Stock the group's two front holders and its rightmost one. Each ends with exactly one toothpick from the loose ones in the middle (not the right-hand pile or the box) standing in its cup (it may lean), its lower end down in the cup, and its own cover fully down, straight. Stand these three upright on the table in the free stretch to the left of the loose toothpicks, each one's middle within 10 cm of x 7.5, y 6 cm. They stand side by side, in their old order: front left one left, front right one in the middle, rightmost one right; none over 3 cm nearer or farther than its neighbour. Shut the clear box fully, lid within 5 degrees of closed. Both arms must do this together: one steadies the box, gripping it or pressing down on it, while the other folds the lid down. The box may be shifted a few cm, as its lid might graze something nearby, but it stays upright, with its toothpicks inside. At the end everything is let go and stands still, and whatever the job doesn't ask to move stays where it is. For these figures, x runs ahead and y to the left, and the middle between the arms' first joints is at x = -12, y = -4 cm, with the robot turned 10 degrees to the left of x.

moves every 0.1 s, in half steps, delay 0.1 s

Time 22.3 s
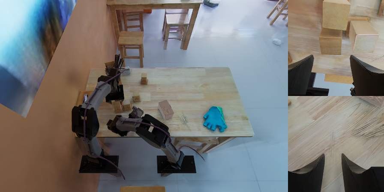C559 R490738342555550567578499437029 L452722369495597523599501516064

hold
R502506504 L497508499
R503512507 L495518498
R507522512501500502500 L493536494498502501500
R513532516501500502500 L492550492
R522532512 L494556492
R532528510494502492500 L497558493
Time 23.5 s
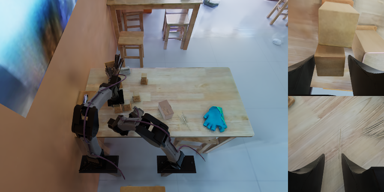C559 R488742345552551569578506438029 L451735369497596526599499517057

R521508498495500493500 L498530494493504503500
R517506499496500495500 L498528494491504504500
R511502500 L498526494491504504500
R506500498 L498526496491504504500
L498526496491504504500
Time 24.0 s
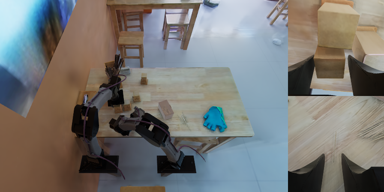C559 R491744345553550568578501438029 L451737369496597526599499516057

R498496501 L498520496493504503500
R498496501 L499508498
R498496501
R498496501
R498496501
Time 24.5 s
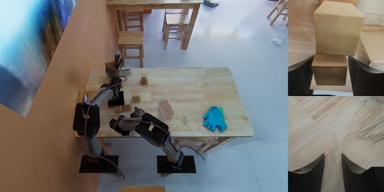C559 R491744345553550568578501438029 L451739368496597523599501515057

R498496501
R498496501
R498496501
R498496501 L502498504
R498496501 L502498504
L502496504
L502496504
L502496504
L502496506
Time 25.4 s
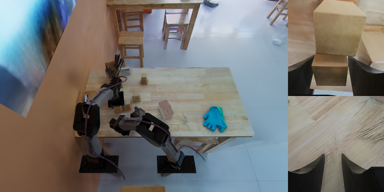C559 R491744345553550568578502438029 L451740368496597522599501515057

L502496506
L500496504
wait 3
R502504499499500498500
R502508499
R503512497498500494500
R505516496498500494500
R505518496497500493500
R507522495496500491500
R507526495496500491500
R508530494495500489500
R508534494495500487500
R510536494495500487500
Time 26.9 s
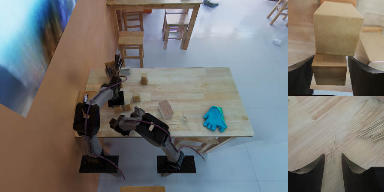C559 R491745345554550568578501438029 L451739369496597523599501515057

R510534494495500487500
R510534494495500487500
R508530494495500489500
R507526495496500491500
R507524495496500491500
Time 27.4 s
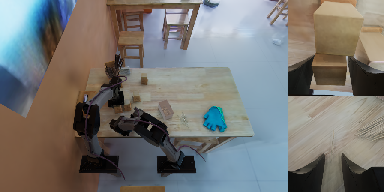C559 R492746345555550567578498438029 L451739369496597523599501515057

R507524495496500491500
R507524495496500491500
R507524495496500491500
R506524493495502493500
R500500500500500500500
R500500500500500500500
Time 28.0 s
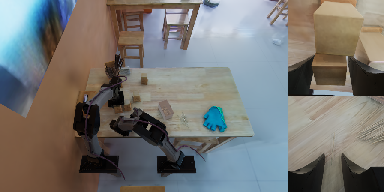C559 R492746345556547569579497438029 L451739369496597523599501515057

hold
hold
R501508497497500499500 L500500500500500500470
R503514497497500497500 L500500500500500500470
R503512497 L500500500500498500483
R505512496 L500500500500500500485
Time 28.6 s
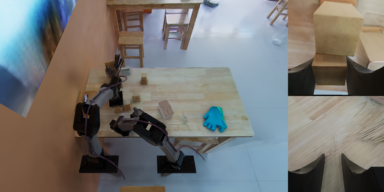C559 R492746346556546569579497439029 L451739369496597523599501515042

R503512497497500497472 L500500500500500500485
R503512497497500497472 L500500500499500498485
R502512495495502498487
R502512495
R502512495
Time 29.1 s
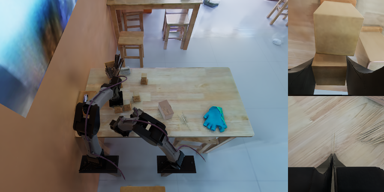C559 R492746346556545569579496439001 L451739369496597523599501515042

R502512495
R498500496497500503500 L500494500
R495490498500500506500 L499488498
R497480497499502507500 L499480487
R498470496499500507500 L500472478
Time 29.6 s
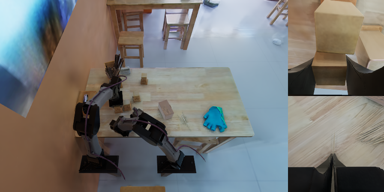C559 R492746346556545569579496439001 L451739368496598521599501515042

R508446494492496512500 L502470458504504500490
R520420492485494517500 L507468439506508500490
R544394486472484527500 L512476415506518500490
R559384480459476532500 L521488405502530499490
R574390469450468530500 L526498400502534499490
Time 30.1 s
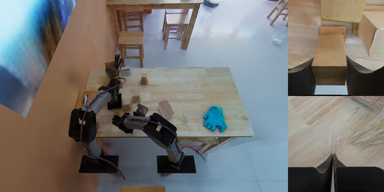C559 R499734344547561563580500440000 L451734357497597522600501509042

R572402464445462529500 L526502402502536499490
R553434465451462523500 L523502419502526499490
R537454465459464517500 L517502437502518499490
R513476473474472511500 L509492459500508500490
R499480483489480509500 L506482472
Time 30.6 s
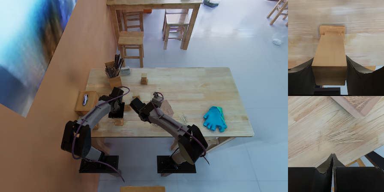C559 R511722339528584547588497452000 L455733344501597523600500495042

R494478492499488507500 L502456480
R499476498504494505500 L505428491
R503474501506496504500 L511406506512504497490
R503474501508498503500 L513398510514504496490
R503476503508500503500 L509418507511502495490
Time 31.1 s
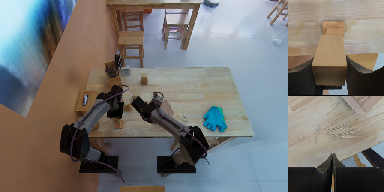C559 R510721338524586545590497457000 L454721341500598519600502494042

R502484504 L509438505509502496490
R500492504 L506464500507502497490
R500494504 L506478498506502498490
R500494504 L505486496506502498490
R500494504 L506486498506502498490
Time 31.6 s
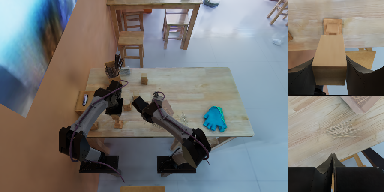C559 R510719338523585547590499457000 L455715342500598521600501494042

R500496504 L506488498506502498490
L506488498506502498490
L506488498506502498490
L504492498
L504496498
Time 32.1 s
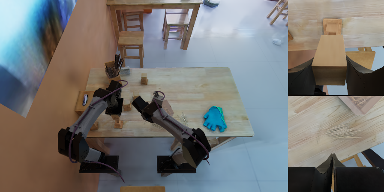C559 R510719338524585548590499457000 L455714342501597523600500493042

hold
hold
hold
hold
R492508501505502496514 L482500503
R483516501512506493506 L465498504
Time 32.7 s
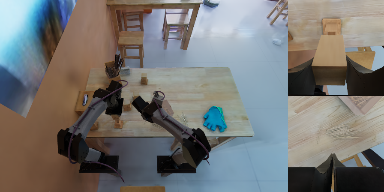C559 R510719339524584548590499457002 L456713342502597523600500493042

R467536503527516482507 L427496507
R455558506539524473500 L391494509
R452574509549532467511 L372494506
R456574514560538466508 L371498502497508503490
R465564519559536475508 L400500500496512502490
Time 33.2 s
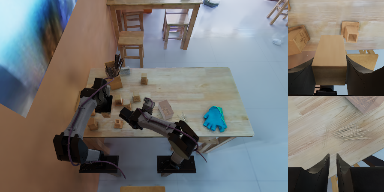C559 R501729337544567560585489449016 L435711344501597524600500498042

R463556526557530487500 L426500500498514501490
R478542524545520499500 L463500500497512499490
R486534519529512503500 L483502501497510499490
R496520510517506504500 L494502500497506499490
R498514505509504501500 L494504500
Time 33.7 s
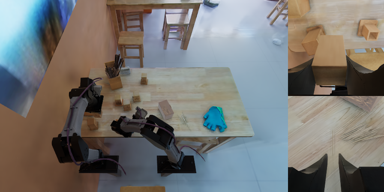C559 R496737340556549567578497437019 L427711344501597525600500493042

R501514502 L494504500
R500516500 L494504500
R502516499 L496504500
R502516499 L496506502
R501512497 L498506501
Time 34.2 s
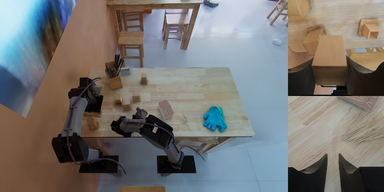C559 R496738340556548567577499436019 L426710344502597524600500492042

R501508497 L500504500
R501504497
R502504499
R504502498
R504502498
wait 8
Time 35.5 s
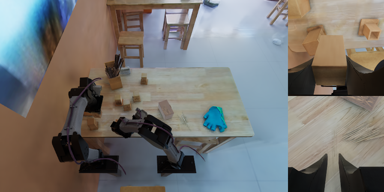C559 R496739340557547568577498437019 L426711344502597524600500492042

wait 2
R502506506502498499500
R506510508504496498500
R516518517505494496500
R521522524505494491500
R523518523504494490500
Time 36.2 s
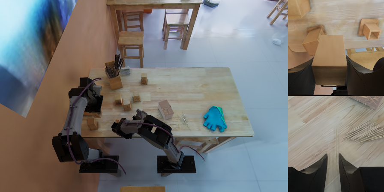C559 R496743342553546571579502439019 L426711344502597524600500492042

R523512523504496490500
R519506514500496489500
R515500509499498492500
R511498506500500494500
R509498505
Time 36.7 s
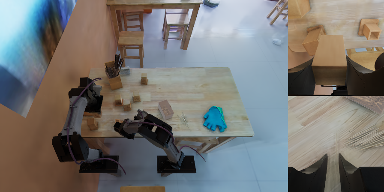C559 R498745344553543573581500441019 L426711344502597524600500492042

R507498506
R507498506
R506500504
hold
hold
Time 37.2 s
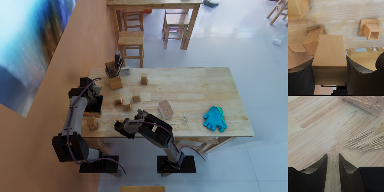C559 R499744344554542573580500441019 L426711344502597524600500492042

hold
R498508494494502502500
R497516488490504506500
R494522481484504509500
R492526475479506513500
R493522479482504510500
R494514485488504507500
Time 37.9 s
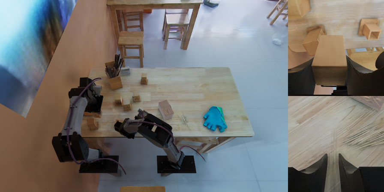C559 R499746343554546570580498440019 L426711344502597524600500492042

R496514484488504507481
R494514485488504507481
R494514485488504507493
R494514485488504507500
R495514487490504506500
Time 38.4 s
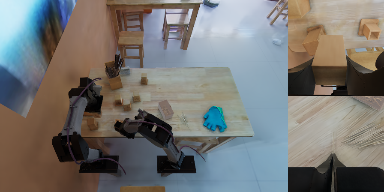C559 R499746343554547570580498440000 L426711344502597524600500492042

R495512487490502506500
R497498499501500502500
R500486511509496496500
R500476511509496496500
R499468509507496497500
R484442509499492503500
R468414511491490510500
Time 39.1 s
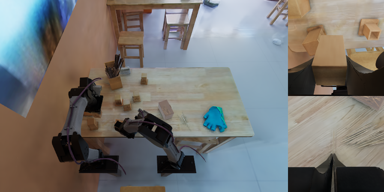C559 R500746342555548568580495440000 L426711344502597524600500492042

R436386518478482524500
R415374520466476534500
R412380513456470534500
R414390506450468532500
R431416501459472526500
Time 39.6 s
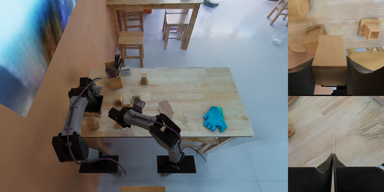C559 R485727344536575556586496449000 L426711344502597524600500492042

R444434502470476521500
R471466497482484510500
R486484502493490503500
R498492505501494497500
R503490512505498496500
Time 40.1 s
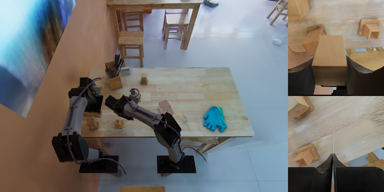C559 R477720342522587544591499458000 L426711344502597524600500493042

R504488516509500496500
R505486517509500496500
R505488517509500496500
R506490515509500496500
R506494510507500497500
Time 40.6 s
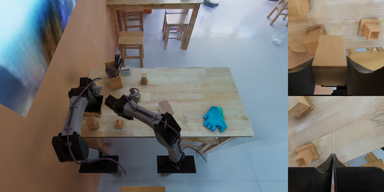C559 R478719343523586546591498459000 L426711344502597524600500493042

R503496507
R502498504
hold
hold
hold
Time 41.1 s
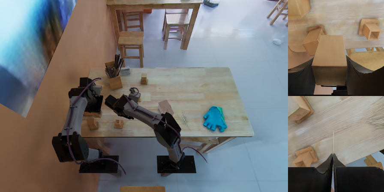C559 R478718344524585548591498459000 L426711344502597524600500493042

hold
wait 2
R493498494491498504500
R485498491484494509500
R465494484467486520500
R447492477452480526500
